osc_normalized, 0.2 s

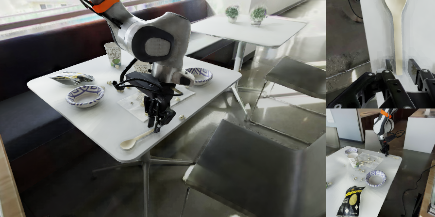R 528 -88 18, -27 1 -96, 1 100 1, 31. Camera 218 -531 473, 51 64 -58, 78 -63 -2

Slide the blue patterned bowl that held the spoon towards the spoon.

[-0.009, 0.002, 0.021, 0.000, 0.000, 0.000, 0.32]
